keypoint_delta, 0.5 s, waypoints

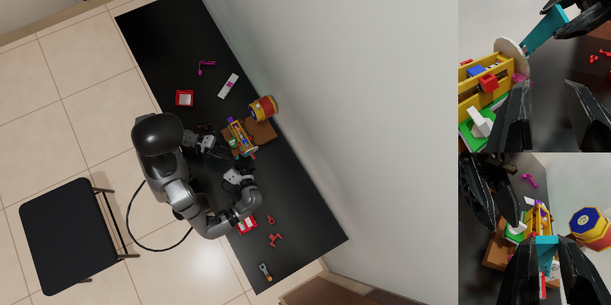R 34 1090 293, -26 23 94, 62 -71 34, 18. L -8 1132 319, 93 13 -34, -35 0 -94, 29. Camera 1257, 0 96 28, 100 0 0

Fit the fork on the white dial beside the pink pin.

R503506503511486505489511493 L500500499499499500499499500
